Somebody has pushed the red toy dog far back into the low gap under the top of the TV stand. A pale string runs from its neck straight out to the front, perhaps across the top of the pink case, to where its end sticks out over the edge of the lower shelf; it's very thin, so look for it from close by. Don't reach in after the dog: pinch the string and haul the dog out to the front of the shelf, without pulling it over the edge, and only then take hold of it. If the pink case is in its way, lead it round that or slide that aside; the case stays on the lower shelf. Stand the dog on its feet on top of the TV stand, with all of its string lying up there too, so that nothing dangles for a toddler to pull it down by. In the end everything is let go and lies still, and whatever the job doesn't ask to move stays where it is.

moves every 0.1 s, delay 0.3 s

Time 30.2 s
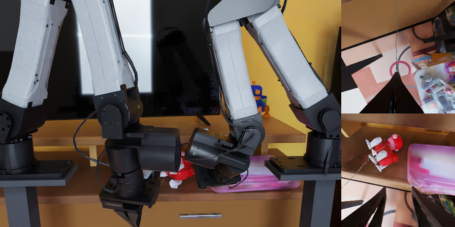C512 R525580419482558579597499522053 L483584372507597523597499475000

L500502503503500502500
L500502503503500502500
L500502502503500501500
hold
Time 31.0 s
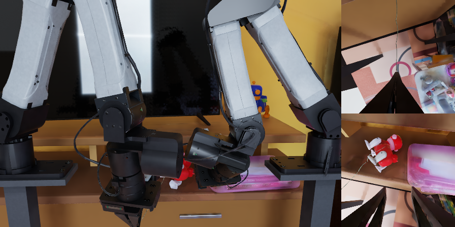C512 R525580419482558579597499522053 L483585372506596526597501477000

hold
hold
hold
hold
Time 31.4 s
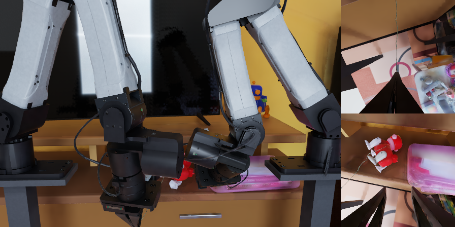C512 R525580419482558579597499522053 L483585373506596526597500477000

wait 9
L498499494
L496499489
L497495487
L499492489
R497498500500494494500 L501486499499500499500
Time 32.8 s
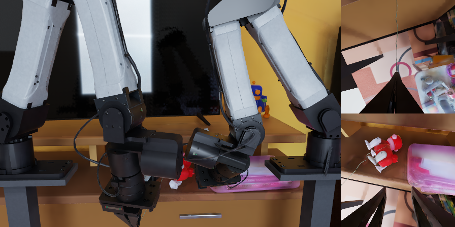C512 R525580419482558579597499522053 L482585372505596527597501477000

R493497501500489488500 L503480507498502498500
R491496501500484483500 L505475513498503497500
R491497501500482480500 L501475517498505499500
R491498502499481478500 L495477519499507501500
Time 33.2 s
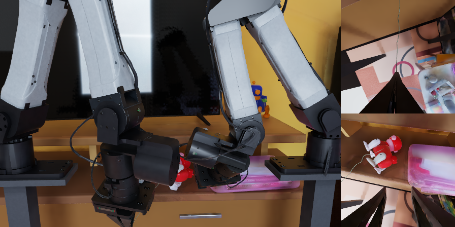C512 R524579418481558579597497525053 L479583370502596528597505476000

R490499503499480478500 L492479519499508502500
R488499503499479479500 L491479519498508502500
R489499503499478478500 L492480519498508501500
R490499502499478478500 L491480518498508501500
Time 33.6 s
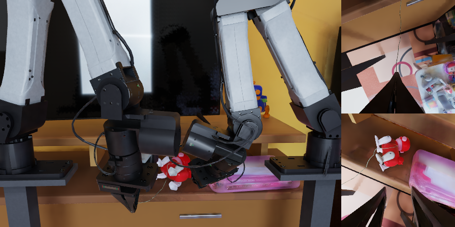C512 R521577418479562576589480541053 L481575375504596527597503474000

R488499502500478479500 L490481516498508501500
R488499503500477480500 L490482516498508501500
R489499503499477480500 L490482516498508501500
R489499504499477481500 L490482516498509501500
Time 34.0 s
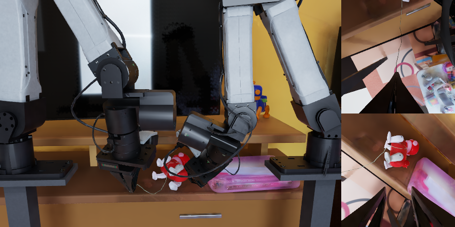C512 R518576419478567571573463557053 L480567382505596527595504470000

R487498503499477482500 L491482515498509501500
R488499503499477482500 L493481515498509500500
R488498503499476482500 L494480514497509499500
R488498504499476482500 L497479514497509498500
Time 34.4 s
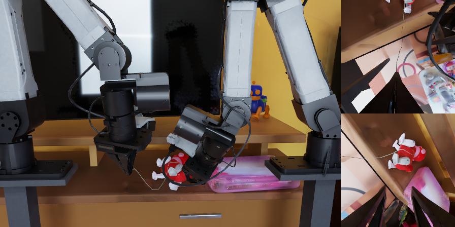C512 R516576420477571566551451570053 L477561388505596526594505466000

R487497504499476483500 L499477514498509497500
R487497504499476484500 L501476514498509496500
R488497504499476484500 L502475515499509495500
R488497504499475484500 L502475515499509495500
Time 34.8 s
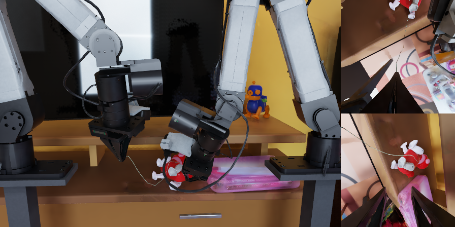C512 R513575421478576561525444579053 L473555394503597525592507461000

R488497504499475485500 L501475515499509496500
R488496504498475485500 L501474515499509496500
R488496504498475485500 L501474514500510495500
R487496504498475486500 L501474514500510494500
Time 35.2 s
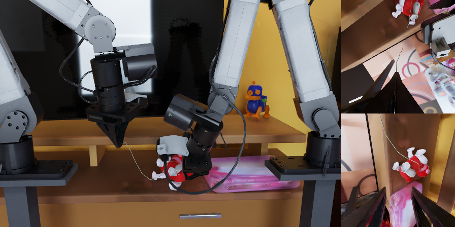C512 R511575422479580556496442581053 L470549399505597525590507457000

R487496504498474487500 L500474514500510494500
R488496505498474487500 L500474514500510494500
R489496505498474487500 L500473514500510494500
R489495505498474487500 L499473514501510494500
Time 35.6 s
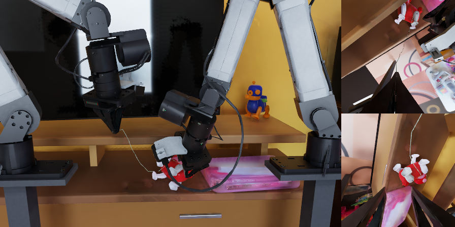C512 R509574423482584550468446578053 L468542405507597525588506452000

R489496504498474487500 L499473514501510494500
R491497503498481491500 L502480508501508495500
R492498503498483492500 L503482507501508495500
R494500503498484492500 L502483507501507495500
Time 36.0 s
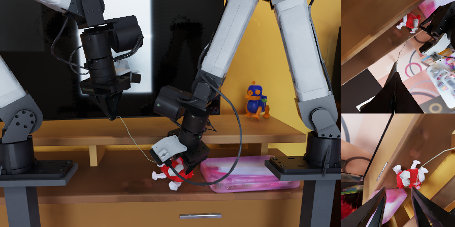C512 R507573424484588545442455568053 L465535410510596525586504448000

R494500504498484492500 L501481508501506494500
R495502503497488494500 L503484505501506494500
R497504502497490495500 L503485504501506494500
R498505502497491495500 L503486504501505495500
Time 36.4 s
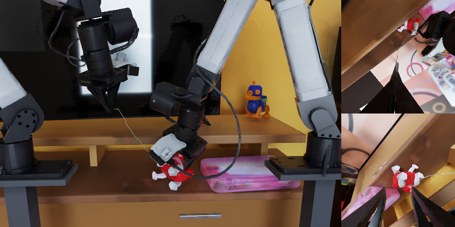C512 R505571425485589543428461557053 L464531413512596525583504445000

R498505502497491494500 L503485505501505495500
R498505502497491494500 L503485505502505494500
R498506502497491494500 L502485504501504494500
R499507502496491494500 L503486504501504495500
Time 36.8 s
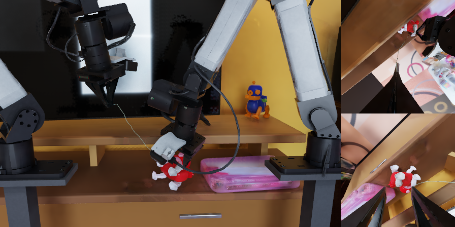C512 R505570426486590541421465549053 L463529415513596525582504442000

R500508501496494496500 L504488502501504495500
R499508501497496498500 L505490501501503495500
R500508500497498498500 L504492500501503495500
R500508500497498498500 L504492500501502495500
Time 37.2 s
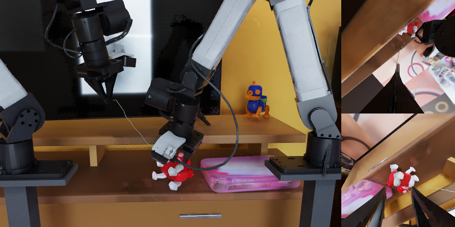C512 R504569426487591540415469542053 L462526416515595526581503441000

R500508500497499499500 L504492500501502495500
R500507500497499499500 L505492500501502495500
R500504500 L504494500501502496500
L504496500
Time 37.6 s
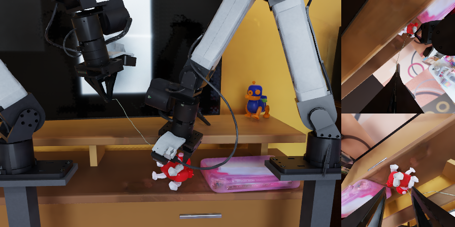C512 R504570426487591539414470541053 L462526416516595526580503440000

L502497501
L502498501
L501499501
hold
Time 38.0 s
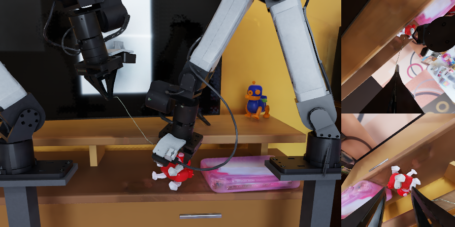C512 R504571426488592537413472541053 L463525416519595526579501439000

hold
hold
hold
hold
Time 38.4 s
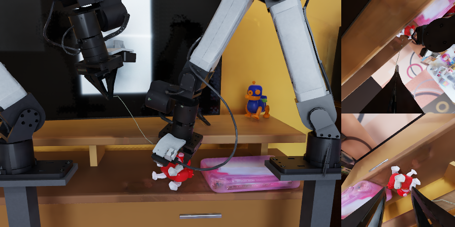C512 R504571426488592537413472541053 L463524416520595526579501439000

hold
hold
hold
hold
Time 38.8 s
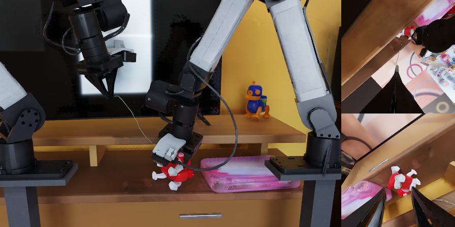C512 R504571426488592537413472541053 L463524416520594526579500439000

hold
hold
hold
hold
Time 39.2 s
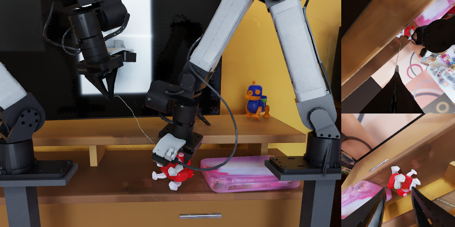C512 R504571426488592537413472541053 L463524416520594526579500439000

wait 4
R497506503500503500500
R494512506500506500500
R496511505500505500500
R497510505501505501500
R498509506501504501500
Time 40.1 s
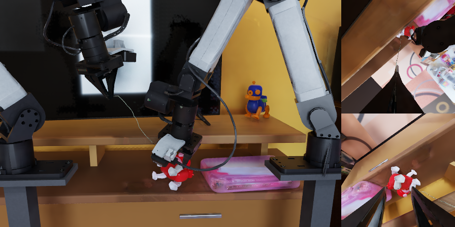C512 R503573427488592537414472542053 L463524416520594526579500439000

R498510507501504501500
R501507505501503500500
R500505504
R499505504
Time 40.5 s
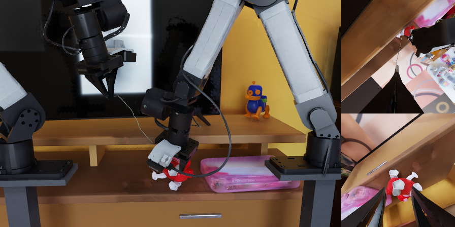C512 R502577428489592536415472545053 L463524416520594526579500439000

R499507505
R500508505
R500507505
R500504504501501500491
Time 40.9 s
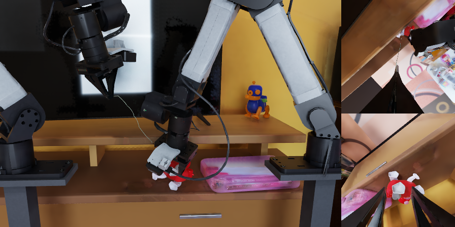C512 R501579429489592537415472545052 L463524416520594526579500439000

R501501503501501500491
hold
hold
hold
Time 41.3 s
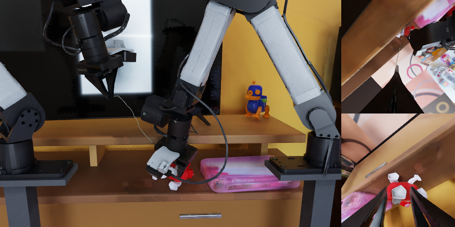C512 R501581430490592537416472546046 L463524416520594526579500439000

hold
R500500501501500500460
R501500501501500500460
R501500501501500499472
R501500500500500499472
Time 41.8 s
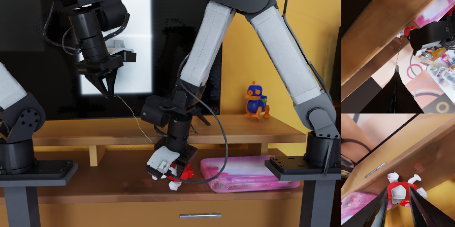C512 R501581430489592537416472546036 L463524416520594526579500439000

R501500500500500500472
hold
hold
hold
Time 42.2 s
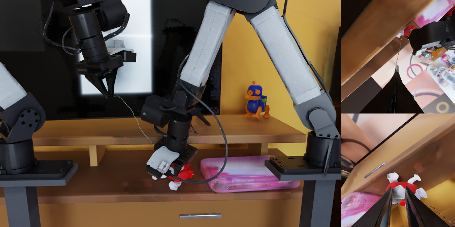C512 R501581430489592537416472546029 L463524416520594526579500439000

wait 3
R501492487498507500490 L498501507501500499500
R500485474497513500490 L496502514503500497500
R497482474497515502490 L495502514503501497500
R491478468497517505490 L494503512503503497500
R487473467496519507490 L495503513503504497500
R484472470497518508490 L496503511503504498500
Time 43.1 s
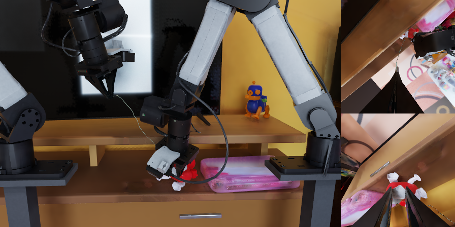C512 R503581427495593536418476552029 L462525420521593529581500441000

R479469470498519511490 L497503511503504497500
R481468466497521511490 L496503512503504496500
R484471467497519510490 L496502511503504497500
R482467468497520510490 L497503511503505497500
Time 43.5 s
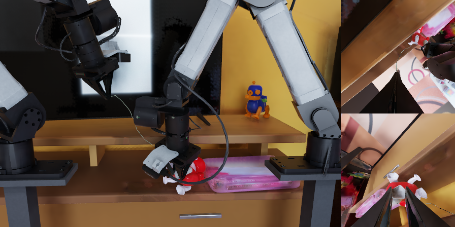C512 R505577416503595532427480565029 L460526425524591534581501441000

R484462469498521509490 L497503513504505496500
R484461471499519509490 L497503513503505496500
R482455478502517510490 L496504513503505495500
R485450486504516508490 L497504515504506495500
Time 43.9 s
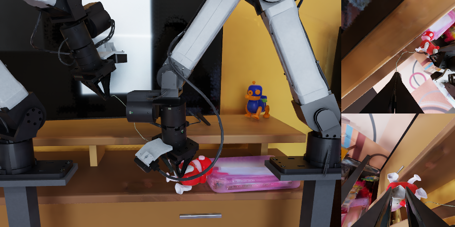C512 R504570407507596528439481577029 L458527430527588538581500441000

R486450491505515508490 L497506513503506495500
R486448500507512508490 L498506513503506495500
R488447506509510507490 L497507513503506495500
R490448510510508506490 L498507512503506495500
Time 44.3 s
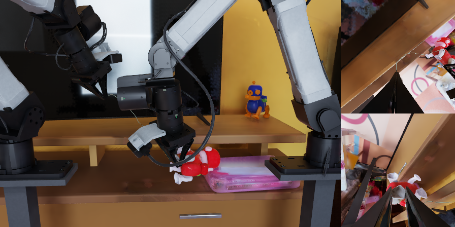C512 R502559401511595528453480586029 L455527436532584544581500441000

R490450518510507505490 L498507512503506495500
R491452524510507504490 L498507513503507495500
R493456527509506504490 L497506512503506495500
R494465536508507503490 L498507511503506495500
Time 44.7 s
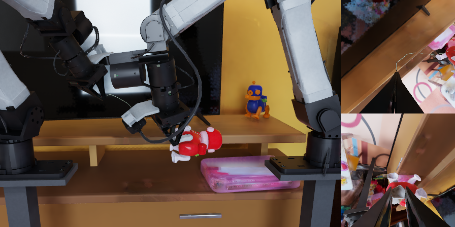C512 R501546402513593533461474589029 L452529442536580548580500440000

R496473541506507501490 L498506512504506494500
R497479541505507499490 L498506511504506494500
R497490541503505497490 L498506510503506494500
R497498541501504496490 L499506509503507495500
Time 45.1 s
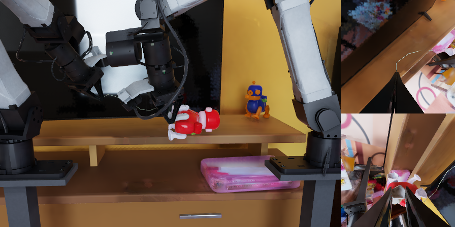C512 R499535411514591538469468589029 L450530448540575553579500439000

R497500540500503496490 L500505509503506495500
R497501540499503497490 L500505509503506495500
R496502540499503498490 L499505510504506494500
R495503538498502499490 L499505510503506494500
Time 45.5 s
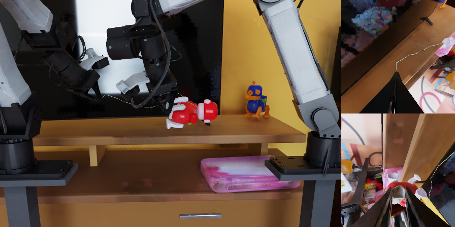C512 R497533425519591537478467592029 L447532453545570556578500438000

R496503537498502499490 L499506509503506494500
R496502533498502499490 L499504508503506494500
R496501528498501500490 L499504507503506495500
R496501523498501500490 L501504505503505495500
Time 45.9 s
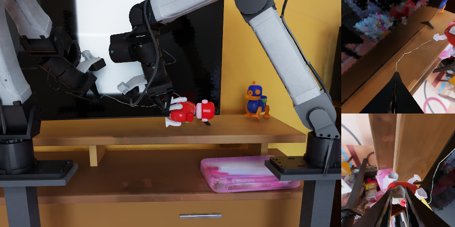C512 R496536439523591535485468593029 L445533457549565559577500436000

R496499513 L503503502502505496500
R497502506 L504503499500504497500
R497505502 L503502498499504498500
R497508502 L503502499499503498500
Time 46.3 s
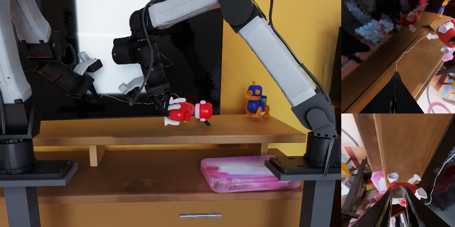C512 R496537450524591533489469594029 L443533461552560561576500435000

R499510502 L502502499499503499500
R501510501 L502502499
R503511500498498498490
R504513499498498498490
